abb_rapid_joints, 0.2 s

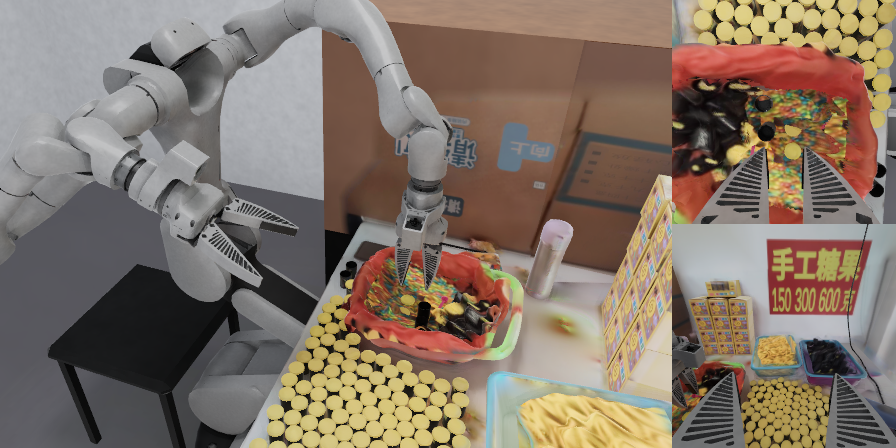R joints -130 -28 99 -168 135 -63 -39, 350 -332 378, 92 1 -38, 0 -100 -1, 119. L joints -36 -8 141 -72 -85 39 -46, 518 -12 116, 0 0 -100, -100 0 0, 45. Camera 670 -939 896, -28 78 -56, 94 34 0
T_ROB_R: MoveAbsJ [-130.1,-28.5,99.2,-168.1,134.8,-62.9,-39.2], vmax, fine, tool0;
T_ROB_R: g_MoveTo 118.8;
T_ROB_L: MoveAbsJ [-35.5,-7.6,141.3,-72.3,-85.4,39.3,-46.4], vmax, fine, tool0;
T_ROB_L: g_MoveTo 45.4;

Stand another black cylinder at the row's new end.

T_ROB_L: MoveAbsJ [-32.3,-10.3,142.1,-65.7,-83.5,38.7,-49.7], vmax, fine, tool0;
T_ROB_L: g_MoveTo 47.0;
